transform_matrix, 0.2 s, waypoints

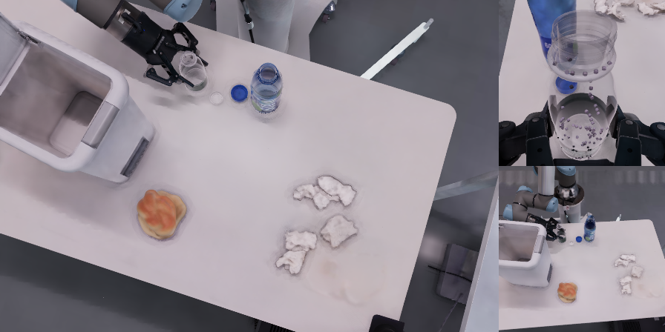R 377 160 90, -27 83 -50, 95 31 0, 52. Camera 534 506 1116, -10 -11 -99, -73 68 0
matrix: -0.157 0.951 -0.267 0.377 0.472 0.310 0.825 0.160 0.868 0.004 -0.497 0.090; gripper: 0.052

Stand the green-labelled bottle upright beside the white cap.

matrix: -0.155 0.951 -0.267 0.377 0.472 0.309 0.826 0.160 0.868 0.002 -0.497 0.087; gripper: 0.012
